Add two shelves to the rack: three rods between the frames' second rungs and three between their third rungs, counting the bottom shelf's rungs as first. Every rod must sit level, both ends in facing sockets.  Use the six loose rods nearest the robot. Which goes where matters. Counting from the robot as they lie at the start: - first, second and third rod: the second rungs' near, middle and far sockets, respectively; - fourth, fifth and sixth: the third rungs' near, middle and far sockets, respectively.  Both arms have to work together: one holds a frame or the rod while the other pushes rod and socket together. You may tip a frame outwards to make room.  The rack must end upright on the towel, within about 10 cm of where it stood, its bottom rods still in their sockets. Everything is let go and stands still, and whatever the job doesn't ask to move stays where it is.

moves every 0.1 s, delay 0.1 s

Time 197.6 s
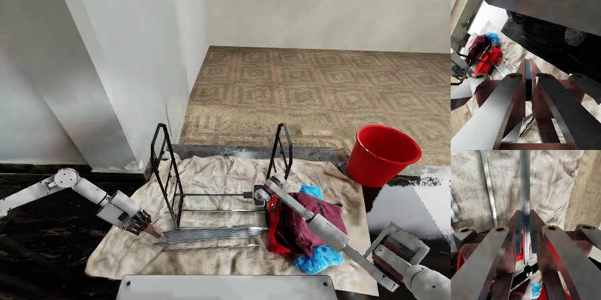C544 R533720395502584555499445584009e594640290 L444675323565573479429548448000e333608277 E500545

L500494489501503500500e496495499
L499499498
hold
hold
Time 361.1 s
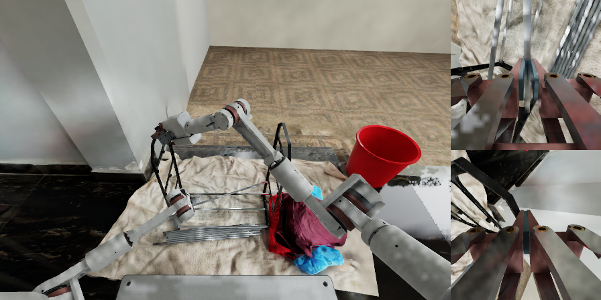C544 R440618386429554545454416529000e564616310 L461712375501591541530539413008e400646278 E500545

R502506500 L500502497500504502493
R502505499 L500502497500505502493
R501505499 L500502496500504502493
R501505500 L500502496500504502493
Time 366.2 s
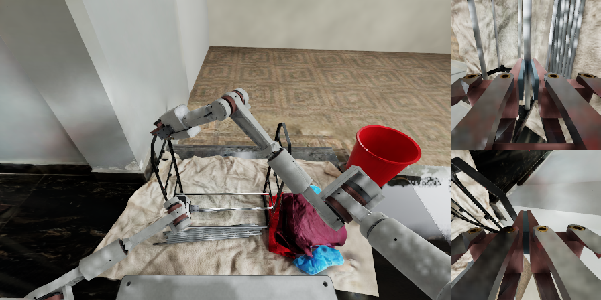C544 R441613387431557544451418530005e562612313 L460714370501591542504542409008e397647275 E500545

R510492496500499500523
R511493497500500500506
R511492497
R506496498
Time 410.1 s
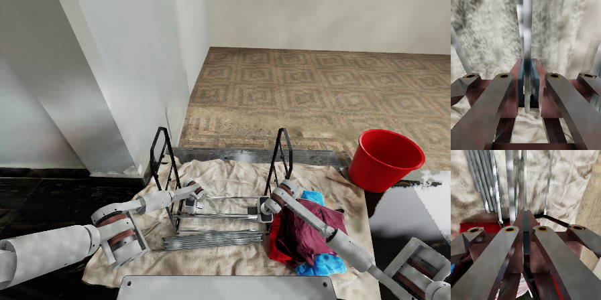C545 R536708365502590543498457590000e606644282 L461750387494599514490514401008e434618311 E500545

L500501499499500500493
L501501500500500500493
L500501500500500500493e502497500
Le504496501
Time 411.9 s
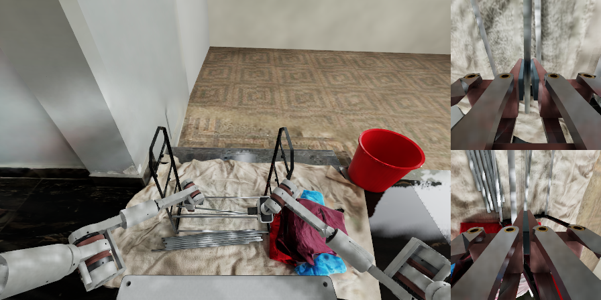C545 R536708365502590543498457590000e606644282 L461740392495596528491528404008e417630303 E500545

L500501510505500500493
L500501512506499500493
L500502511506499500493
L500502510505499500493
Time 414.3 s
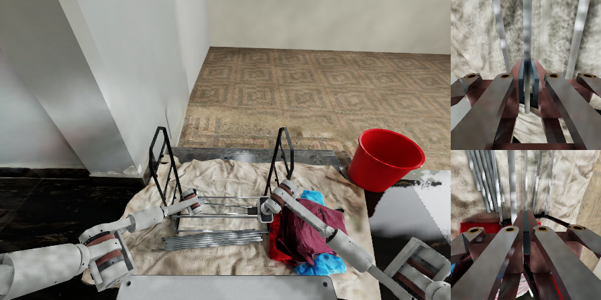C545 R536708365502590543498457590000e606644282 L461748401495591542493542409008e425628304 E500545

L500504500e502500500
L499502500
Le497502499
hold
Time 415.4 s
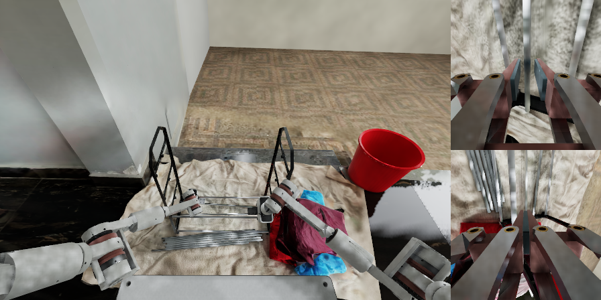C545 R536708365502590543498457590000e606644282 L461749401495590543493542410021e426628304 E500545

hold
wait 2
L500499499
L500498499
L500494497
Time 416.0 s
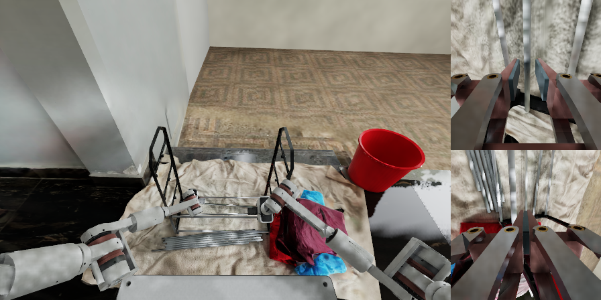C545 R536708365502590543498457590000e606644282 L461748401496590543493542410022e424629303 E500545

L500490495
L500492495
L502493492497500499500
L503492490495500499500
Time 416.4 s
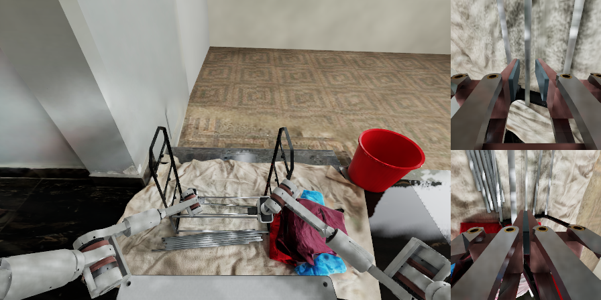C545 R536708365502590543498457590000e606644282 L462744399496591541493541409022e420632301 E500545

L504491490495499499500
L502495494497499500500
L502498497498500500500
L501499496497500500500
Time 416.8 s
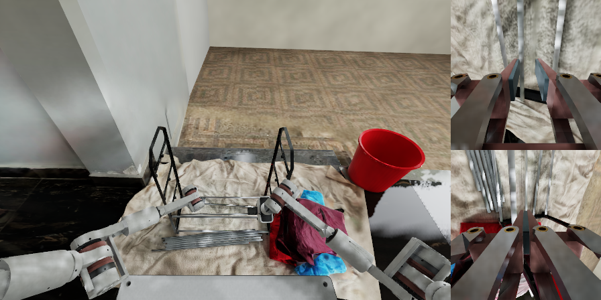C545 R536708365502590543498457590000e606644282 L463742395496593536494536407022e419632301 E500545

L501499497497500500500
L502499497498500499500
L501499497498500499500
L501499497497500500500
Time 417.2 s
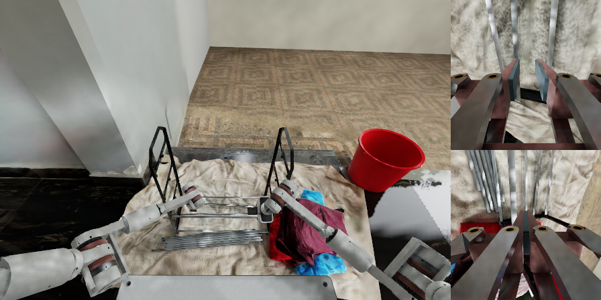C545 R536708365502590543498457590000e606644282 L463742394496595532494532405022e419631302 E500545

L501499497
L502498497498500500500
L501499496497500500500
L502499497497500499500
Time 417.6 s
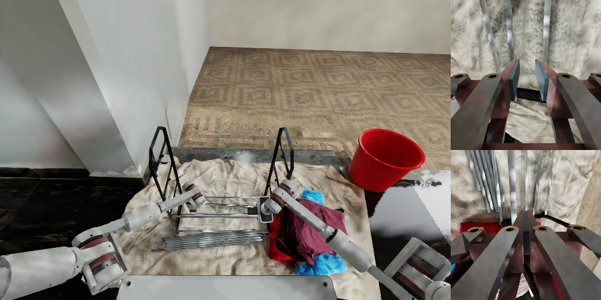C545 R536708365502590543498457590000e606644282 L463741392496596528494528404022e420631302 E500545

L502499497
L501499497498499500500
L501499497e500495507
Le499496505
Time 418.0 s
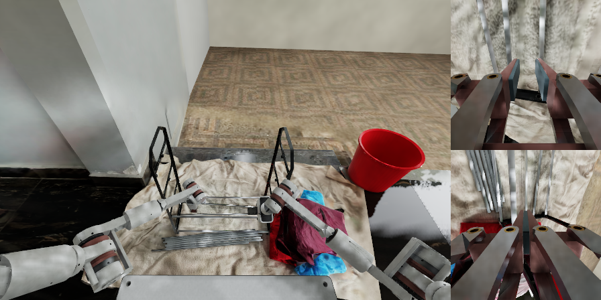C545 R536708365502590543498457590000e606644282 L465741390497597525495525403022e420630303 E500545

hold
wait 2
L502500500
L503500500
L503500500500500501500
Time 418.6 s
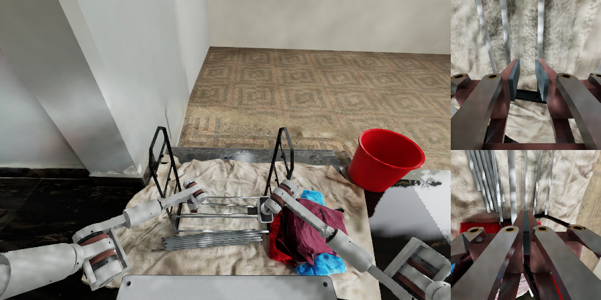C545 R536708365502590543498457590000e606644282 L465741391496597525494525403022e420629304 E500545

L504500499
L504499499501501501500
L503500499
L504500499
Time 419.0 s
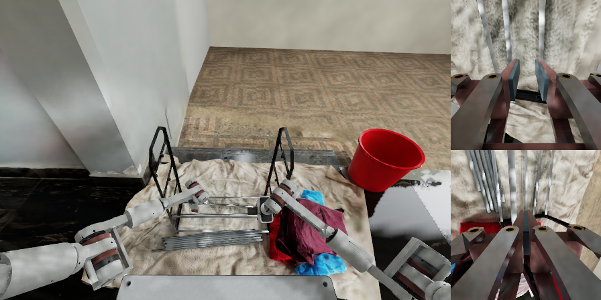C545 R536708365502590543498457590000e606644282 L465740391495596526494526404022e422629304 E500545

L504500499500499501500
L503500500
hold
hold
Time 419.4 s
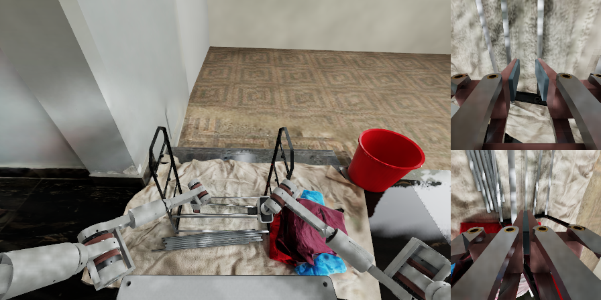C545 R536708365502590543498457590000e606644282 L467740390494596526494526404022e423628304 E500545

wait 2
B506501500
B510501500
B515501500
B517501500
B518501500
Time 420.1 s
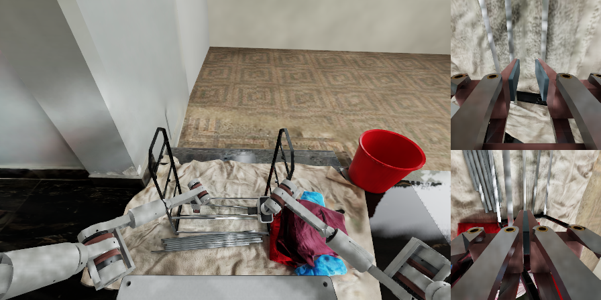C545 R532708368502590543497457590000e604644286 L463740392494596526495526403022e420628306 E500545

B518501500
B513501500
B509501500
hold
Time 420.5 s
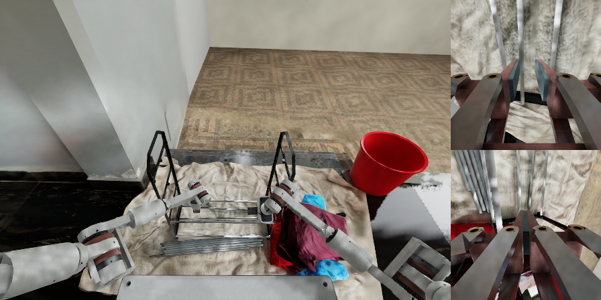C545 R537708367501590543496457590000e609644285 L467740391493596526496526403022e426628303 E500545

hold
hold
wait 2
R496493504500500501500e499498505
R484471516502499503500e497490520
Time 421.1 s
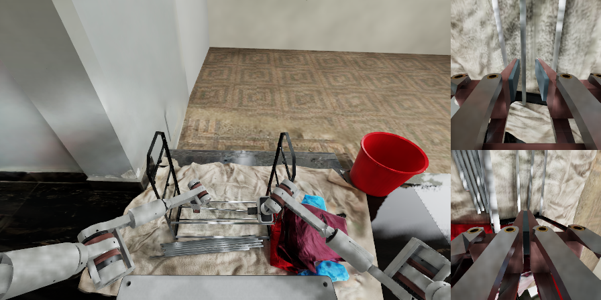C545 R536707367501591542496458590000e609641289 L467740390493596526496526403022e426628303 E500545

R470442529505497506500e495478538
R458416535507494507500e493466552
R452397533508492507500e491454561
R450384526509490507500e490442564
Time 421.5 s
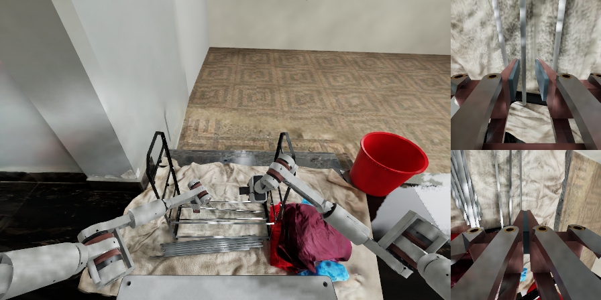C545 R520675379488587549494450587000e606628305 L467740390493596526496526403022e426628303 E500545

R453380514509488505500e490432562
R460384501509487502500e489425556
R468394490509487499500e489423547
R478410483509488496500e490426536
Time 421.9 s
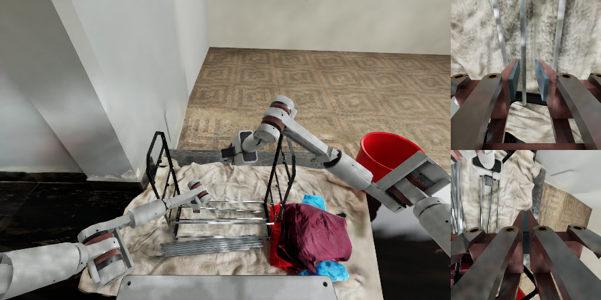C545 R503627379476580555481440578000e599605325 L467741390493596526496526403022e426627303 E500545

R484429479507491496500e497425533 L500498499e495507498
R489450481505493497500e508422534 Le488519497
R492473487503496499500e524421536 L499506500e490520498
R498490495e537421536 L499505500e492518498
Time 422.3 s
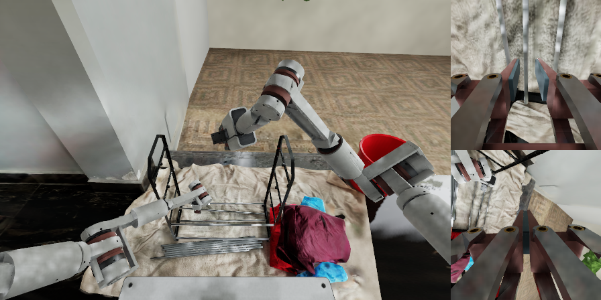C545 R498611370475576560471435570000e588603325 L466745389493596526495526403022e426629303 E500545

R499497499e542422536 L501502500e490519498
Re543422537 Le488520497
Re544422537 Le488520497
Re544422537 Le488520497
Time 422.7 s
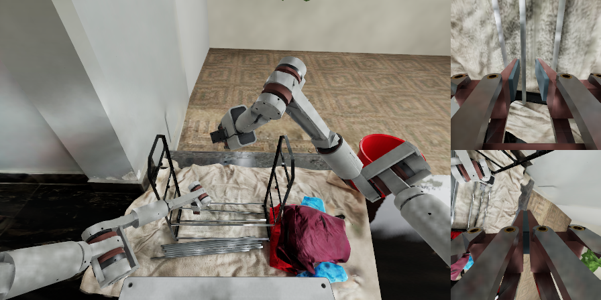C545 R498603372475576560470435570000e586596326 L466739391494596526495526403022e426622305 E500545

Re544422537 Le487520497
Re544422537 Le487520497
Re544422537 Le487520497
R496501500500498500500e500500500
R482504501500493501500e498502498
R466507502501488502500e494505497
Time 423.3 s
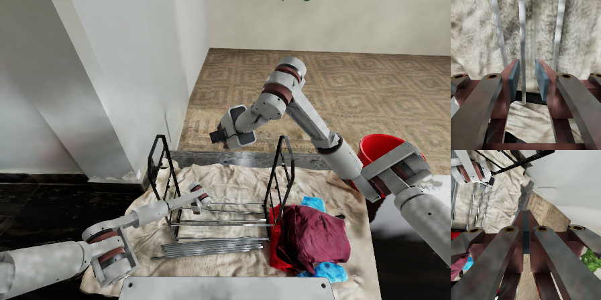C545 R494604372471576559467435568000e585597326 L466739391493596526495526403022e427622305 E500545

R453510502502484502500e491507495
R444511502504481503500e490508494
R439510500505480505500e490509494
R439509499505480506500e489509493
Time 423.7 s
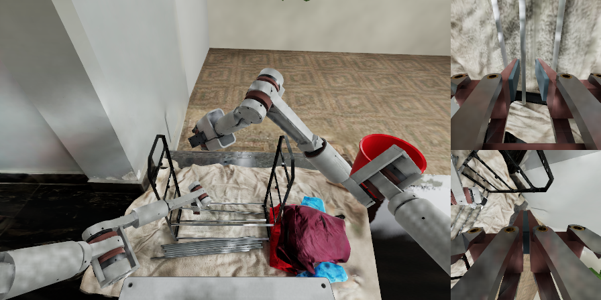C545 R471607373452570553454429553000e582600324 L466739391493596526495526403022e427622305 E500545

R443508499505482507500e489509493
R450506499506485507500e490508493
R459504499506488506500e490507494
R470503500504492504500e492505495
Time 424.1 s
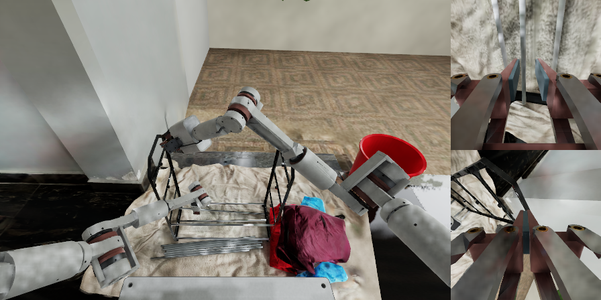C545 R449609373433559545451420534000e578603321 L466739391493596526495526403022e427622305 E500545

R482502500503496503500e495502497
R493500499e499501499
hold
hold
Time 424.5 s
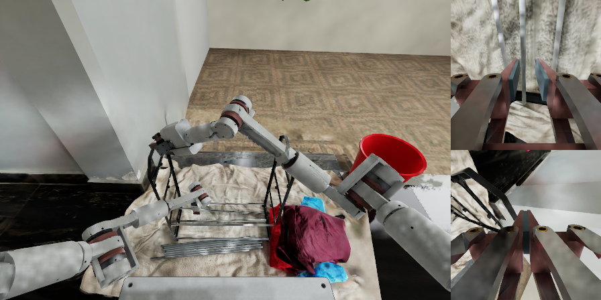C545 R444610373430557544452418530000e577604320 L466739391493596526495526403022e427622305 E500545

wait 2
R499502506
R497505511
R497506513e486510489
R497505512e484513486
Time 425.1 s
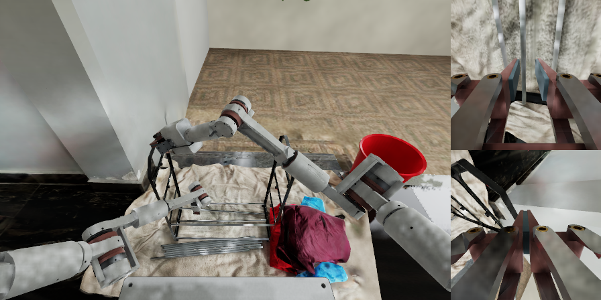C545 R444611377430556544451417529000e575605320 L466739391494596526495526403022e427622305 E500545

R497505507
R497504508
R498504510e489504493
R498504509e487506491
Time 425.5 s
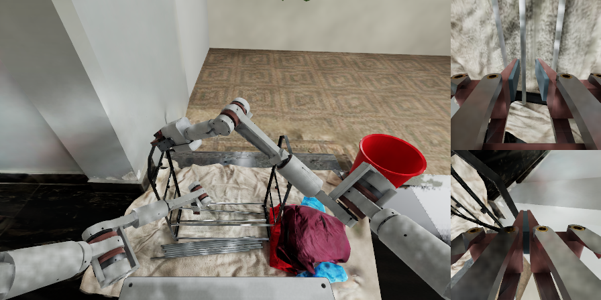C545 R443613381430556544452417529000e572608316 L466739391494596526495526403022e427622305 E500545

R497504506
R497504507
R498503507
R499501504e492503495
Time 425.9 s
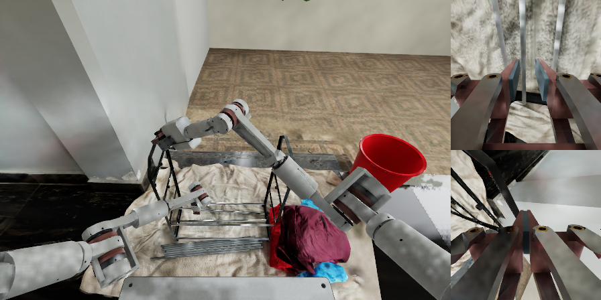C545 R442615384430557544452418530000e569609314 L466739391494596526495526403022e427622305 E500545

R500503502e492505492
R499505500
R500506501
R500505501
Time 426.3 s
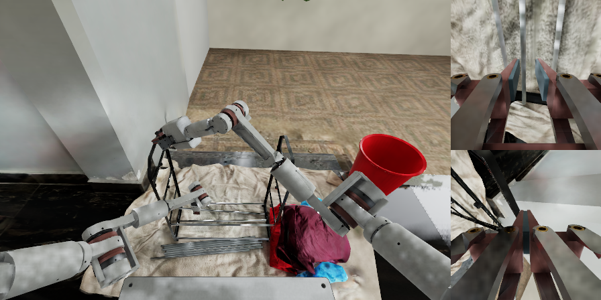C545 R442616385430556544452417530000e567610313 L466739391494596526495526403022e427622305 E500545

R500504500
R500503500
R501503499e495504494
R502504499e495505493
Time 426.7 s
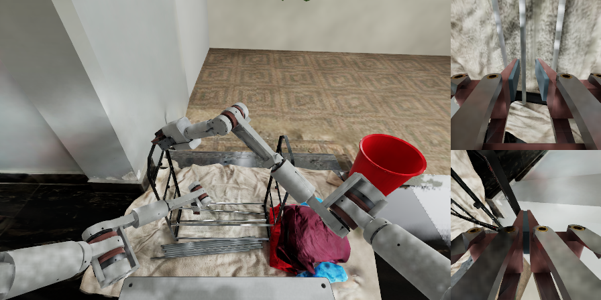C545 R442617385430556544453417529000e567611312 L466739391494596526495526403022e427622305 E500545

R501504499
R501505499
R502505499
R502505498
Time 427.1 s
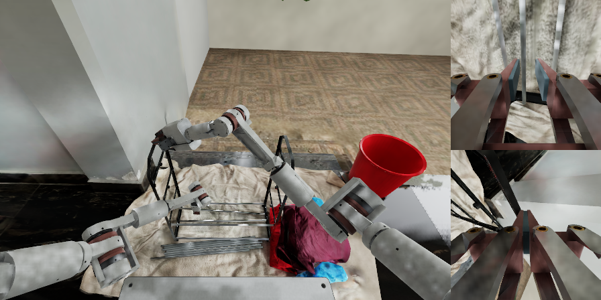C545 R441617385429555544454416529000e567613310 L466739391494596526495526403022e427622305 E500545

R502506499
R502507499
R503507498
R502506498
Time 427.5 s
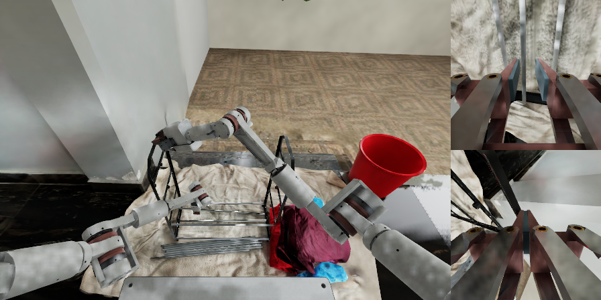C545 R442617384428554545454416529000e567614310 L466739391494596526495526403022e427622305 E500545

R501505499
R501505499
R501505499
R501505499
R501505500
R501505500
R502505499
R502505499
R501505499
R501505499
R501505499
R502505499
R502505499 L498503495
R501505499 L496505491498500500500
R501505499 L495506489497499500500
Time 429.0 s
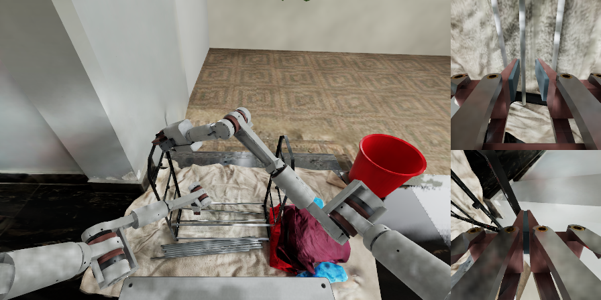C545 R442617384428554545455416528000e567614310 L466740389494597525495525403022e426623304 E500545

R501505500 L497503493
R501505499 L497503494
R501505499 L497504493499499500500
R502505499 L496505492498499500500
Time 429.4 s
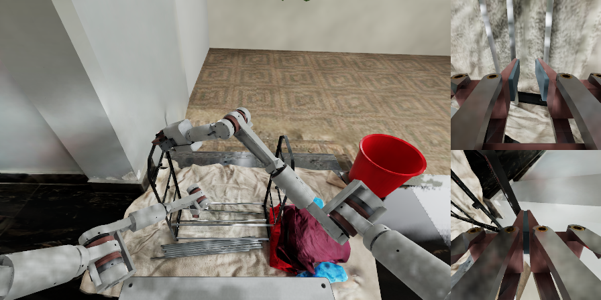C545 R442617384428554545455416528000e567614310 L465741386493597523496523403022e424625303 E500545

R502505499 L497504493
R501505499 L498503495499500499500
R501505499 L498504496
R501505499 L497504497499499500500
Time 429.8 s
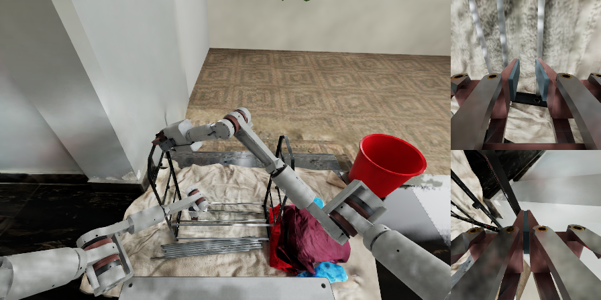C545 R442617384428554545455416528000e567614310 L464743384494597521497521402022e423626302 E500545

R501505499 L498504497
R502505499 L499504498
R502505499 L499503498499500499500
R501505499 L498503498
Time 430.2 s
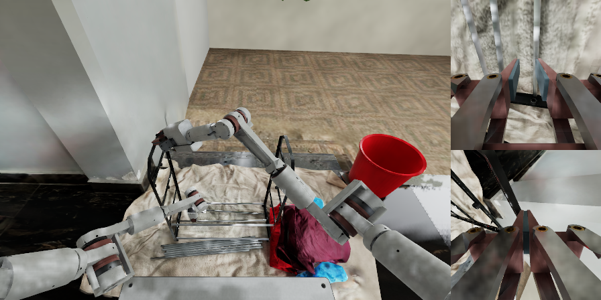C545 R442617384428554545455416528000e567614310 L463745383494598520498520402022e423626302 E500545

R501505499 L498503498
R501505500 L499503498
R501505499 L499503499
R502505499 L499503498
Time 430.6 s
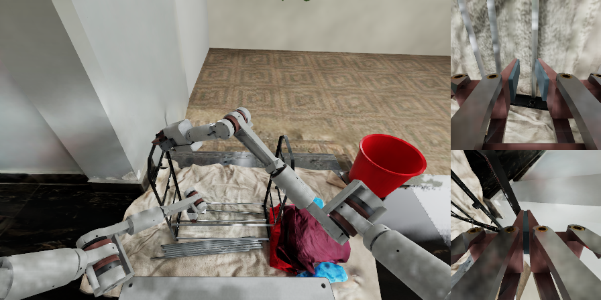C545 R442617384428554545455416528000e567614310 L463746383494598520498520402022e423626302 E500545

R502505499 L499503498
R501505499 L499503498499500499500
R501505499 L498504498
R501505499 L498503499
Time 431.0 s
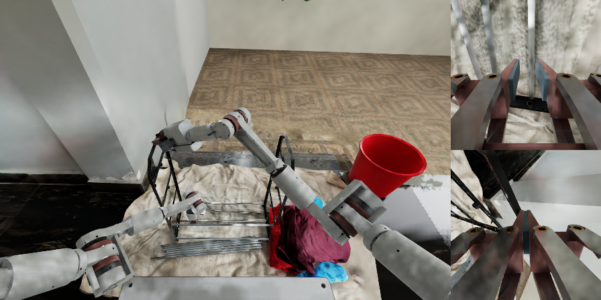C545 R442617384428554545455416528000e567614310 L462747382495598519498519402022e423626302 E500545

R501505499 L499503498
R501505499 L499502499
R501505499
R501505499
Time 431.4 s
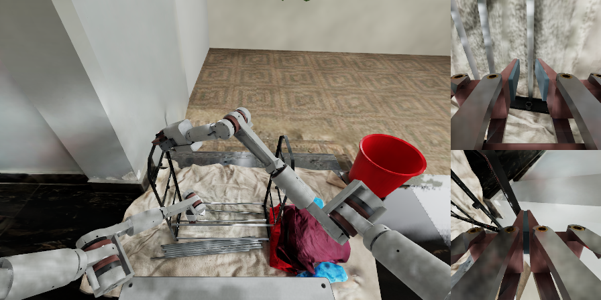C545 R442617384428554545455416528000e567614310 L462748382495598519498519402022e423626302 E500545

R502505500
R501505499
R501505499
R502505499
R502505499
R501505500
R501505500
R501505499
R502505499
R502505499
R501505499
R501505499 L500502500
R501505499 L500504500
R501505499 L499504499
R501505499 L500503499
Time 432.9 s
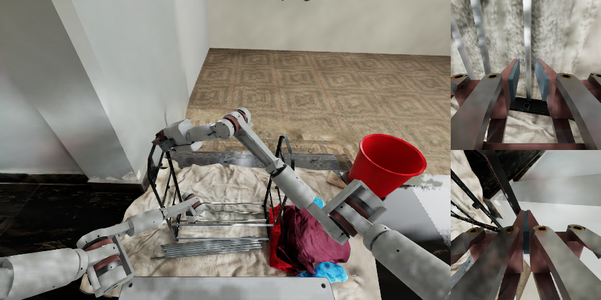C545 R442617384428554545455416528000e567614310 L461750381495598519498519402022e424626302 E500545

R502505499 L500503500
R501505499 L500503500
R501505499 L500503500
R502505499 L500503500
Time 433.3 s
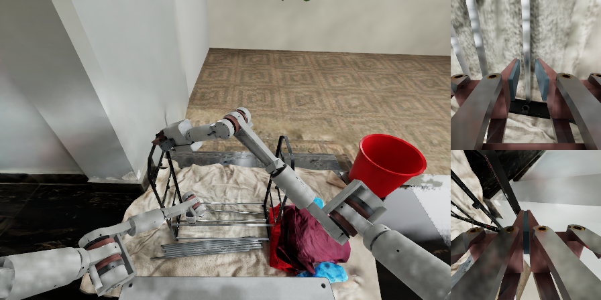C545 R442617384428554545455416528000e567614310 L461751381495598519498519402022e425625302 E500545

R501505499 L500503500
R501505499 L500503500
R501505499 L500503500
R502505500 L500503500499500500495
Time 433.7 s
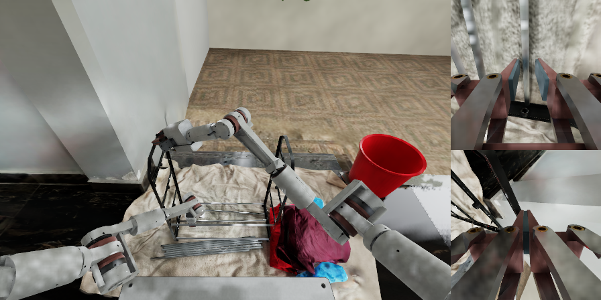C545 R442617384428554545455416528000e567614310 L461752381495598519498519402022e427624303 E500545

R502504499 L500503500499500500495
R501505499 L500501501500499500495
R501505499 L500500501501499500495
R501505499 L500500501500500500495
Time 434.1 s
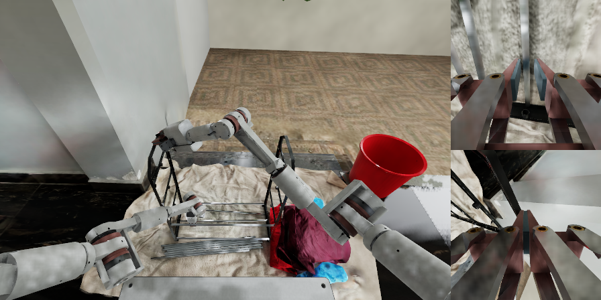C545 R442617384428554545454416528000e567614310 L462753381495598518498518402017e429622304 E500545

R501505499 L500501499500500500495
R501505499 L500500500500499500495
R501505499 L499501499500500500495
R501505499 L500500500500500500495
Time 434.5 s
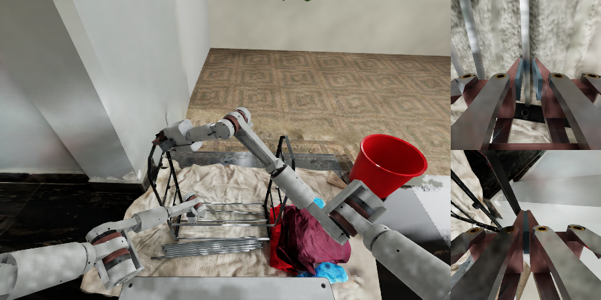C545 R442617384428554545454416528000e567614310 L462753381495598518498518402011e429622304 E500545

R501505499 L499501500500500500495
R501505499 L500500500500500500495
R501505499 L500500500500500500495
R501505499 L500500500500500500495
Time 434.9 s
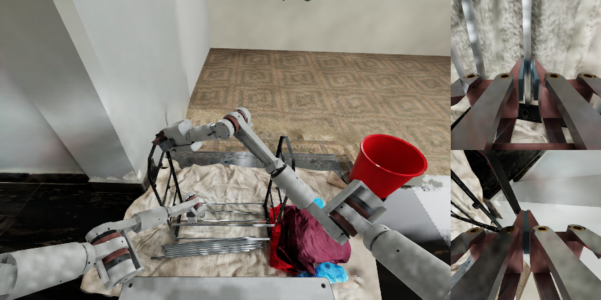C545 R442617384428554545454416528000e567614310 L462753381495598518499518402008e429622304 E500545

R501505499 L500500500500500500507
R502505499
R501505499
R501505499
